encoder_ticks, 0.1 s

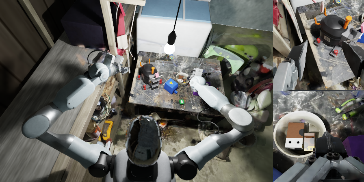R joints -113 -38 70 87 138 -19 35, 698 -408 130, 69 -17 -70, -23 -97 0, 0. L joints 84 45 -79 -101 -143 41 -18, 583 121 384, 68 -35 -64, -46 -89 0, 50. Camera -97 19 1188, 52 2 -85, 3 -100 -1
766,1616,2843,3035,3618,1834,2447,0,3004,2559,1151,903,424,2520,1844,50

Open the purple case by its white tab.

855,1843,2762,3258,3370,1970,2441,0,3004,2559,1151,903,424,2520,1844,50
